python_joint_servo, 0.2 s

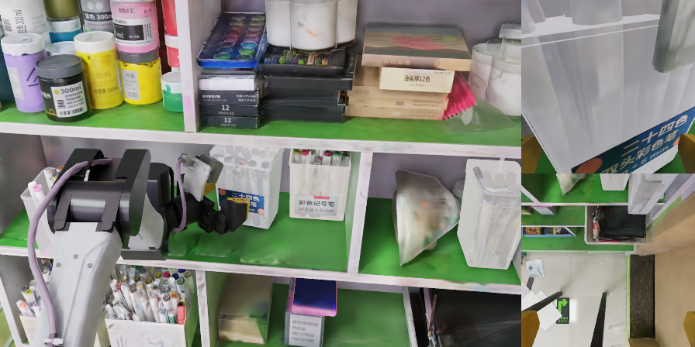R joints -13 77 97 -83 -5 -12, 277 -286 364, 47 -1 -88, 1 -100 1, 94. L joints 5 157 96 53 45 7, 633 183 73, 76 -64 -10, -64 -77 -3, 88. Camera -213 21 624, 86 10 -51, 12 -99 0
right.servo_j([-0.221, 1.341, 1.686, -1.440, -0.093, -0.205])
right.gripper.move(0.094)
left.servo_j([0.095, 2.742, 1.679, 0.925, 0.784, 0.116])
left.gripper.move(0.088)

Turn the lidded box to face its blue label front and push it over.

left.servo_j([0.013, 2.835, 1.800, 0.889, 0.568, 0.057])
left.gripper.move(0.087)
